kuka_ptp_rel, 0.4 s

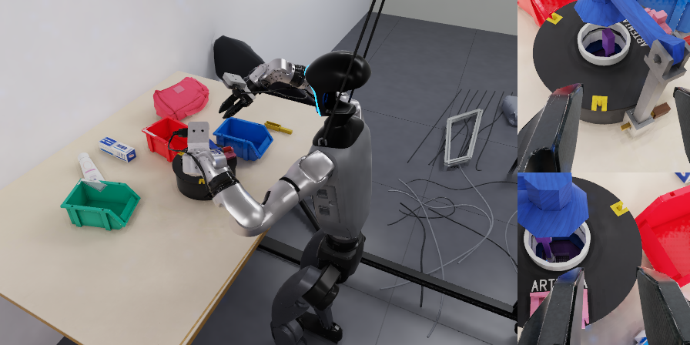R joints -88 -60 45 7 62 56 33, 378 -55 206, 47 66 -59, 85 -53 9, 26. L joints -41 81 2 -13 -61 54 -49, 292 156 220, 48 -72 -50, -83 -56 0, 46. Camera -285 827 881, 40 -66 -64, -85 -52 0

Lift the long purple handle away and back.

END
